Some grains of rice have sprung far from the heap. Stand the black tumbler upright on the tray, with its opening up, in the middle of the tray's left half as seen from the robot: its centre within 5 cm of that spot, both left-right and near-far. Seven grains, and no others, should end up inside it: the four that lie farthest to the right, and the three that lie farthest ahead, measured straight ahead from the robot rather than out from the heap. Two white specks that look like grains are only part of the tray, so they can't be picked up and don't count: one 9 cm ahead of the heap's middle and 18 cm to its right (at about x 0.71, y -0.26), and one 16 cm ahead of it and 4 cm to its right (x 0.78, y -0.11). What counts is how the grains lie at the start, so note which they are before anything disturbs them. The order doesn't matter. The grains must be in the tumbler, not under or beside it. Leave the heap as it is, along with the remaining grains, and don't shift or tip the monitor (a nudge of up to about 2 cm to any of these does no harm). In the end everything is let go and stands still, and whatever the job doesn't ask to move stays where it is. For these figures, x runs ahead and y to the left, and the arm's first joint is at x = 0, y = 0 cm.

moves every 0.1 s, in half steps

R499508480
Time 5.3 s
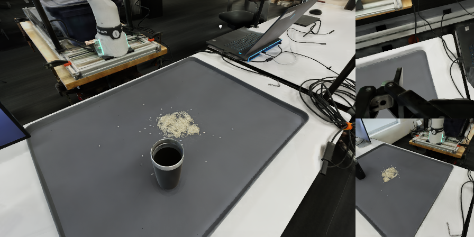C546 R505512458501595531588484545088e403451499

R498516459498500500500
R495530415494502500500
R492542378489502499500
R490556344487502497500
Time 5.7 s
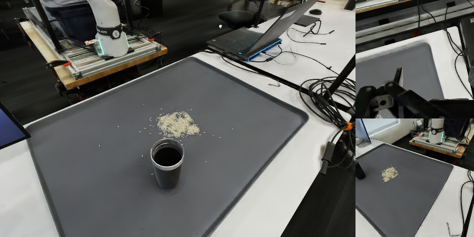C546 R505515448502596528589485544088e405450497

R488566326485500498500
R487572316483500498500
R487574314481500499500
R487572314479502497500
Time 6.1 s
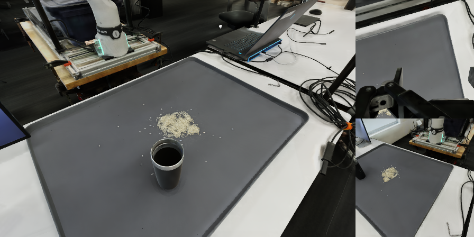C546 R503525421504598520589488543088e412448489

R489568313477502498500
R489564313475502498500
R491562313475500498500
R490562311475500498500
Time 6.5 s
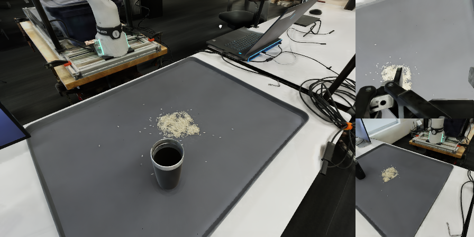C546 R501535395506599508590491542088e419447479

R492562310475500498500
R492564308475502500500
R491564306475502500500
R491564306477500499500
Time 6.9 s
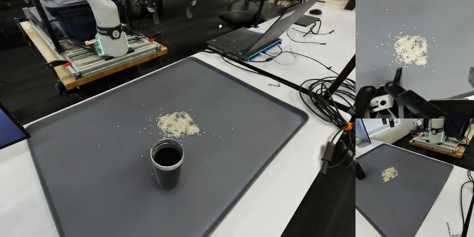C546 R499545368507600496591495541088e427449466

R491566305477500499500
R491566305479500499500
R492566302482500500500
R492566302484498502500
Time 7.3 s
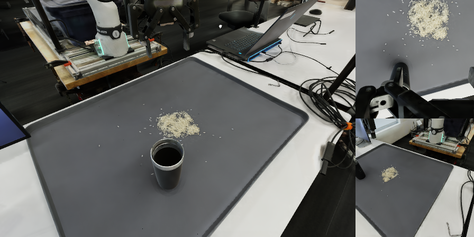C546 R497555342509599487592497539088e434455450

R493566300486498501500
R495564307490498502500
R495560316494498501500
R500550343
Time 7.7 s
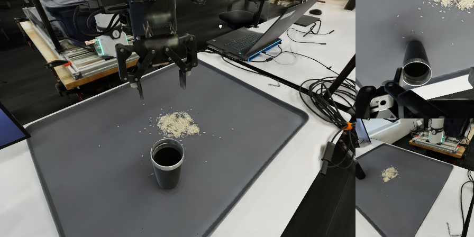C546 R495564316508598482592500539088e440466433

R501540372
R504528408
R506518435
R504506460
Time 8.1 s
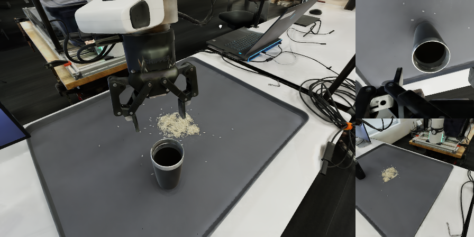C546 R495569302508598481592500539088e443476423

R503500479
R502498491
hold
hold
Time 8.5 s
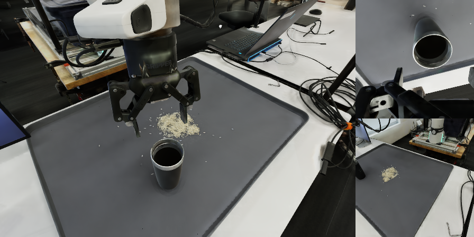C546 R495569300508598481592500539088e444478421

hold
hold
hold
hold
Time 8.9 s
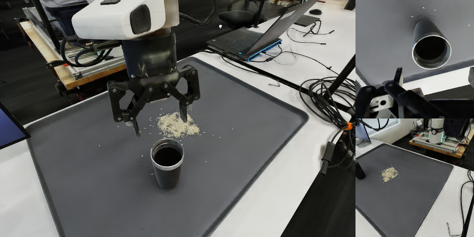C546 R495569300508598482592500540088e444478420

hold
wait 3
R501516504
R503532505
R506558507
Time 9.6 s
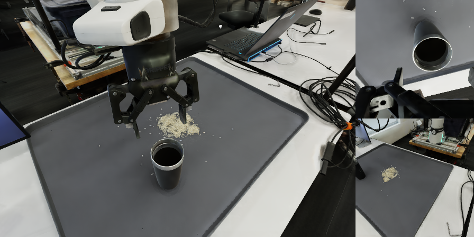C546 R495571301508598483592500540088e444479420

R509578504
R514588497
R514592490494500500500
R514582488493500498500
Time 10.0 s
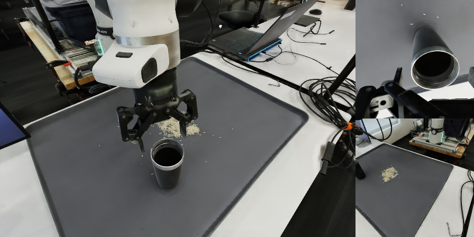C546 R496584301507599485591500540088e446484417

R513568486493500498500
R511548487493500498500
R511532487493500498500
R511516487493500498500
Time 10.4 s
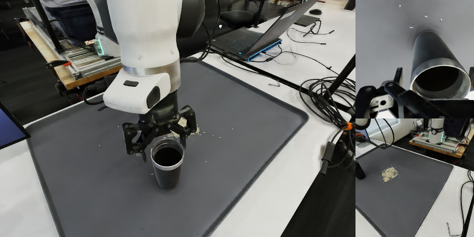C546 R496592300507599484591500540088e447488415

R512506489493500498500
R510500489495500497500
R510498491
R510498491
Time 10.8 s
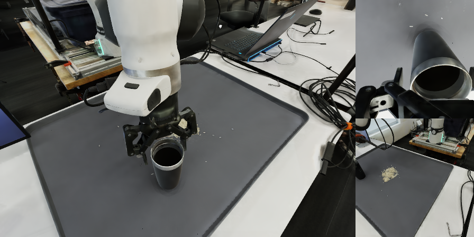C546 R496592300507598484591500540088e447488414

R509500494
R509502494
R507502496
R504502499
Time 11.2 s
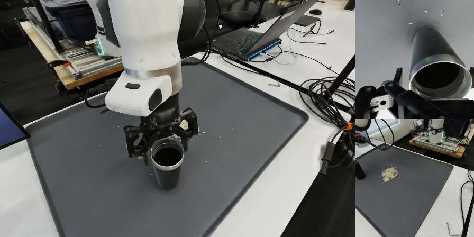C546 R497593299508598482591500541088e447489414

hold
hold
hold
hold
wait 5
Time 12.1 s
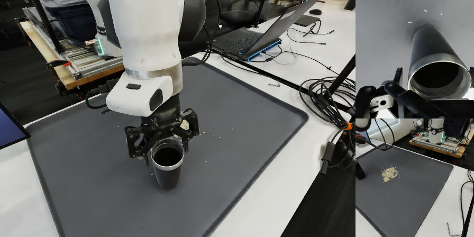C546 R497593299508598482591500541088e447489414

R499498502500500500460
R499498502500500500460
R499498502500500500460
R499498502500500500460
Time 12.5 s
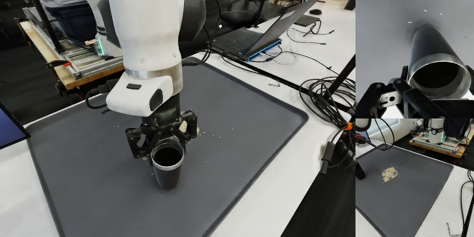C546 R497593299508598482591500541074e447489414

R499498502500500500460
R499498502500500500460
R499480502500500500460
R499462502
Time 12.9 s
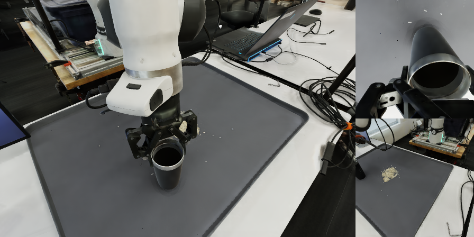C546 R497592299508598482591500541074e447488415

R502428510
R505400519
R514398546502496501490
R520406571505492503490
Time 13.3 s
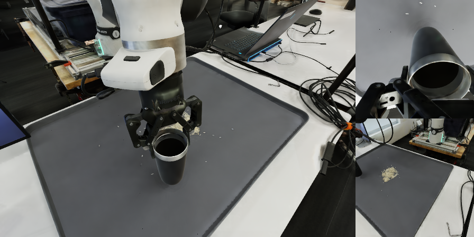C546 R500581299510597480591499542074e446483418

R534436611505486505490
R545464639505480505490
R554484668504472507490
R557492680500466506490
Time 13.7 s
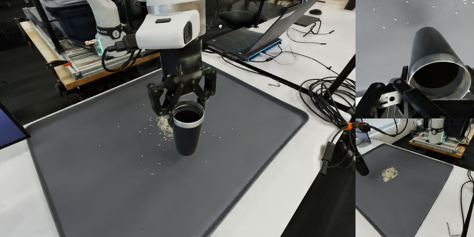C546 R510576317512598484587497550074e446473427

R556494684498460507490
R554492684497458505490
R551490681495460505490
R552488677495460503490
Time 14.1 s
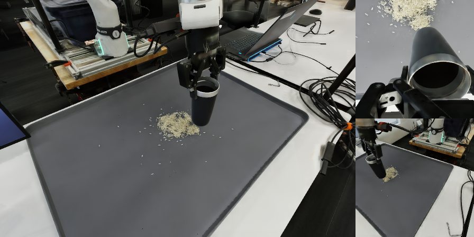C546 R522578345515598488575497566074e446464438

R553488672495464503490
R554488668495466503490
R547494649493476504490
R543500630492484502490
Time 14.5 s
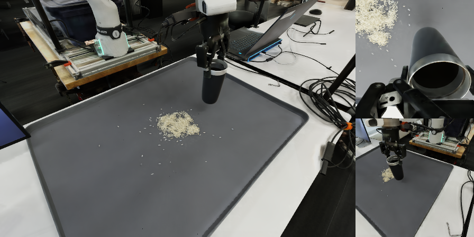C546 R533579371516598490563497577074e446459448

R530520596492494502490
R523538566494498501490
R513544534
R507546511
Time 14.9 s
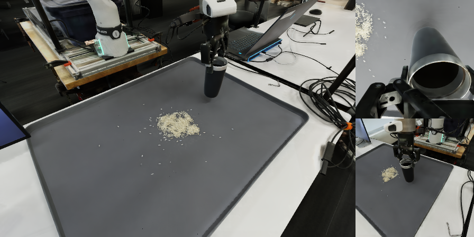C546 R536585385516598490561498579074e447458451

R507538494
R509530485
R510520481
R512514481
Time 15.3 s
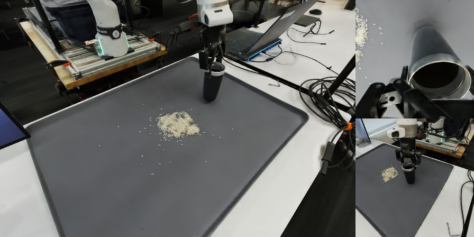C546 R536590386516598490561498579074e448459449

R510508481
R509506479
R509506479
R509506479
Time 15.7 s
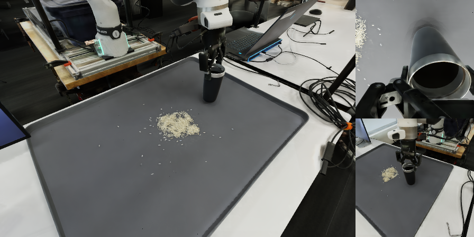C546 R536592386516598490561498579074e449460449

R509506479
R509506479
R509502479
R507502480
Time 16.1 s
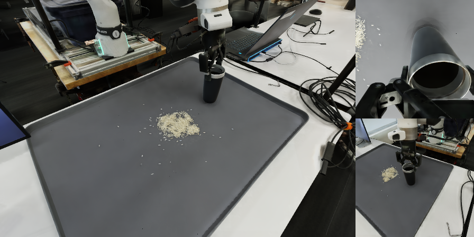C546 R536593386516598490561498579074e450460448

R507502480
R507502480
R508502482
R509502485
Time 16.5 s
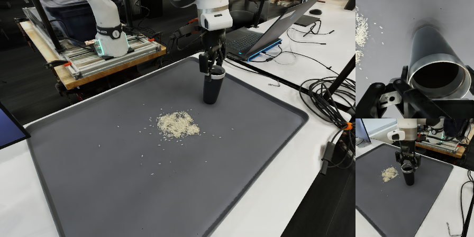C546 R536593385516598488561500579074e450461448

R508502490
R505502495
hold
hold
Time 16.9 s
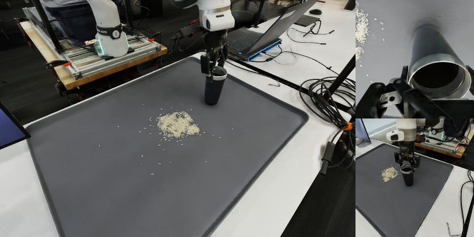C546 R538593383516598487562500579074e451461447

hold
R497502503
R497502503
R497502503
R497502503
R497500503
R497502503
R497502503
R497500503500500502514
R497500503500500502514
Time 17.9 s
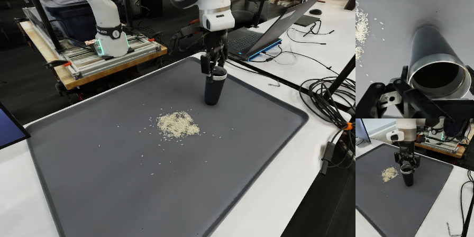C546 R537593383516598488562500579077e451461447

R497500503500500502514
R499498502500500500508
R500478500
R500460500
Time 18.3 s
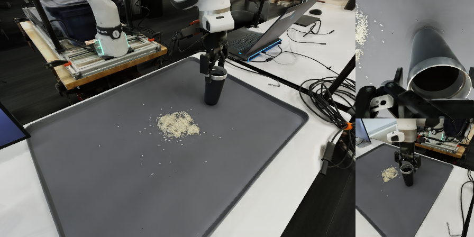C546 R537593384515598488562500579088e451461448

R500430498
R498406499
R487406489
R477416481
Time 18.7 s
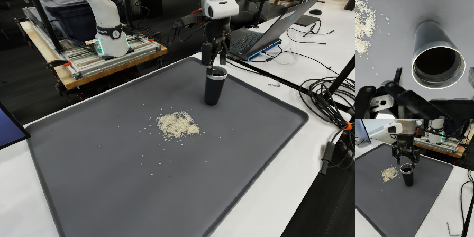C546 R537584382515598486562502578088e448459450

R454444456504506499500
R437468435506508500500
R415484406509516502500
R402492386511524501500
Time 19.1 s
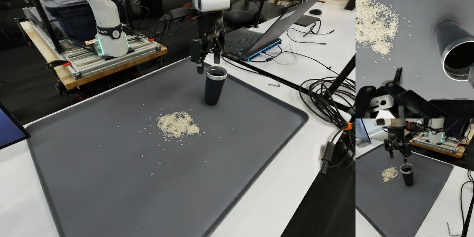C546 R526579371512598487568502574088e444457450

R396504373513530503500
R399518368515536502500
R405538367516538504500
R411554367516540504500
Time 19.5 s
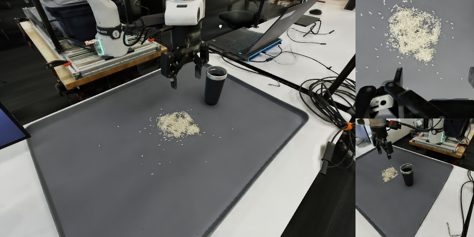C546 R507582352505599491580502559088e442460443

R418568370516540504500
R423576371515542502500
R424582370515538501500
R424584368513536501500
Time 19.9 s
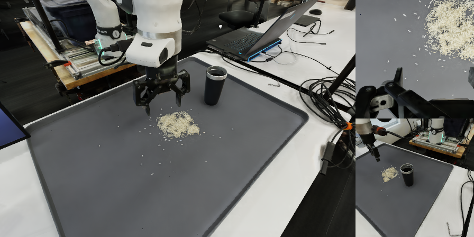C546 R491592334499600496591502542088e444469430

R431578373510524498500
R438574382507516496500
R455560402505508495500
R467548417502502493500
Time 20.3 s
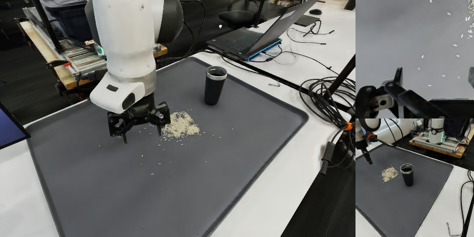C546 R478603319497600499594503533088e444480419

R485532438502498493500
R495522454502496493500
R505510470502496491500
R510504481502496491500
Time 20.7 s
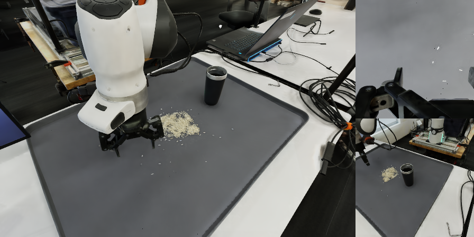C546 R475607312497600499594504533088e443486414

R512500491502498491500
R511498495502498493500
R512498497502498493500
R512498497502498493500
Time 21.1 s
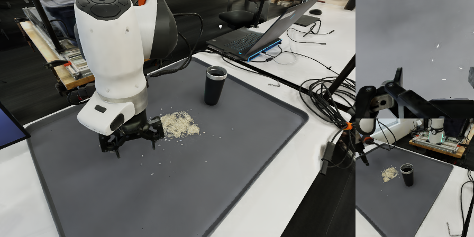C546 R475607312498600499594503533088e443486414

R510500498502498493500
R505500497
hold
hold
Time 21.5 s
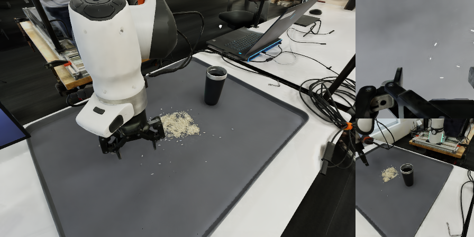C546 R476607311500600500594500534088e443487414

hold
hold
hold
hold
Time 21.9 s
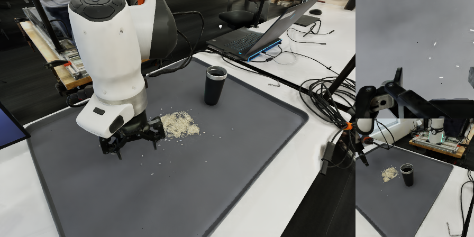C546 R476607311500600500594500534088e443487413

hold
hold
hold
R499518502500500500460
R499536502500500500460
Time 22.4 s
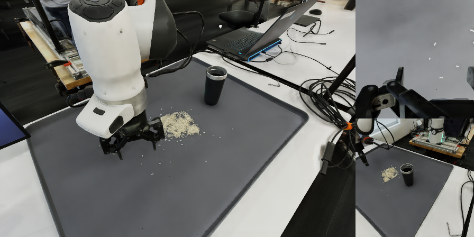C546 R476608312500600500594500534080e443488413

R498550500500500500460
R500556498498500500460
R502550491496500499460
R505540486496500499463
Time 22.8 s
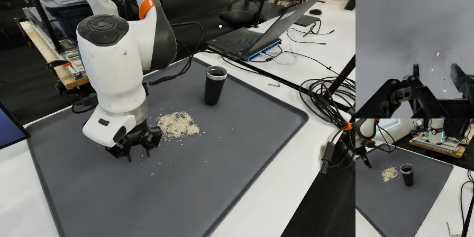C546 R476615313499600503594500534042e443491412

R505528486494500500472
R504520484493500498481
R504514484493500498491
R505512486493500498500
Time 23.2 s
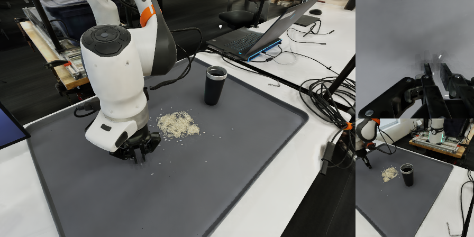C546 R476617313499600503594500534019e444493411

R505510486493500498500
R505510488493500498500
R505508488493500498500
R505508488
